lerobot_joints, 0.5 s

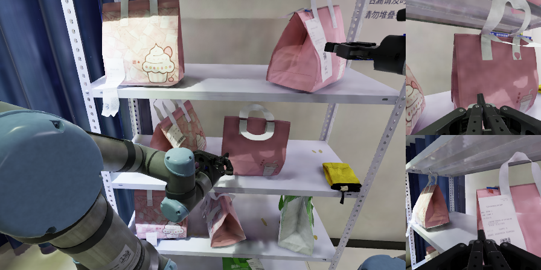R joints -64 -57 -91 -212 -111 180, 336 -210 884, 68 73 0, 73 -68 -1, 0. L joints -108 -72 -144 -145 -85 179, 383 42 496, 92 -39 0, -39 -92 0, 0. Camera -349 10 966, 87 14 -47, 16 -99 0
{"right_j1.pos": -64.1, "right_j2.pos": -57.4, "right_j3.pos": -90.9, "right_j4.pos": -211.6, "right_j5.pos": -111.3, "right_j6.pos": 179.9, "right_grip.pos": 0, "left_j1.pos": -107.9, "left_j2.pos": -71.7, "left_j3.pos": -143.6, "left_j4.pos": -144.9, "left_j5.pos": -85.4, "left_j6.pos": 179.5, "left_grip.pos": 0}

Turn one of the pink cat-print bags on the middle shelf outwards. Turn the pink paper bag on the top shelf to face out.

{"right_j1.pos": -68.2, "right_j2.pos": -57.2, "right_j3.pos": -92.7, "right_j4.pos": -210.0, "right_j5.pos": -117.0, "right_j6.pos": 179.9, "right_grip.pos": 0, "left_j1.pos": -107.9, "left_j2.pos": -71.7, "left_j3.pos": -143.6, "left_j4.pos": -144.9, "left_j5.pos": -85.4, "left_j6.pos": 179.5, "left_grip.pos": 0}
